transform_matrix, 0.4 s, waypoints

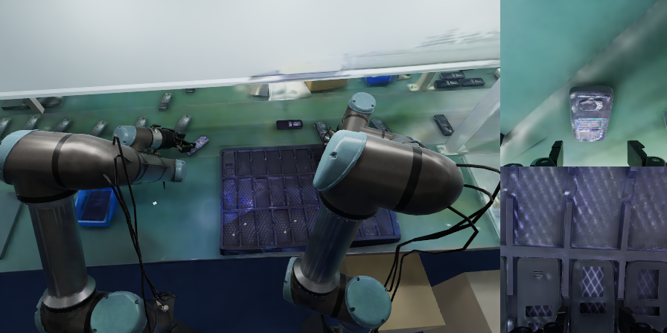R 547 -376 63, 9 3 -100, -6 100 2, 52. L 668 204 53, 47 -53 -70, 75 66 0, 63. Camera -120 -21 1028, 55 -2 -83, -6 -100 -2
right matrix: -0.994 -0.059 0.087 0.547 -0.057 0.998 0.028 -0.376 -0.089 0.023 -0.996 0.063; gripper: 0.052
left matrix: -0.468 0.747 0.472 0.668 0.526 0.665 -0.531 0.204 -0.710 -0.001 -0.704 0.053; gripper: 0.063

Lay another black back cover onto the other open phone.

right matrix: -0.995 -0.059 0.078 0.549 -0.057 0.998 0.026 -0.375 -0.080 0.022 -0.997 0.040
left matrix: -0.467 0.751 0.467 0.659 0.534 0.660 -0.528 0.211 -0.705 0.003 -0.710 0.009; gripper: 0.064
